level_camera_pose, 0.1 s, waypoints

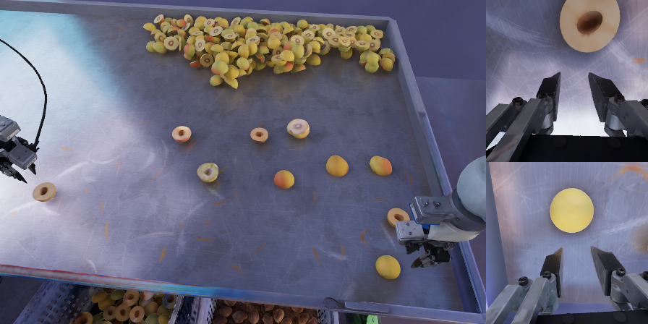R 378 723 279, -2 100 0, 3 0 100, 31. L -566 722 503, -5 100 2, -41 0 -91, 30. Camera 772, 0 80 61, 100 0 0
R594681320498600500503500600031 L359680376495600502459500409030

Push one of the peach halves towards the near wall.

R594681320497600500503500600030 L359680373496600502460501408030
